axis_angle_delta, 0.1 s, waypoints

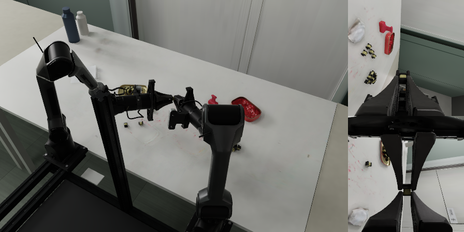R 323 -2 155, 52 84 -18, 26 5 96, 12. L 308 27 158, 73 -67 -16, 27 6 96, 12. Camera -400 -388 925, 60 33 -72, 49 -87 0

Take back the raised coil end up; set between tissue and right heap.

right position: 0.0 -0.1 0.0; rotation: -0.98 0.08 -0.16 0.3; gripper: 0.6
left position: 0.1 0.0 -0.1; rotation: 0.19 0.58 -0.79 0.7; gripper: 3.4
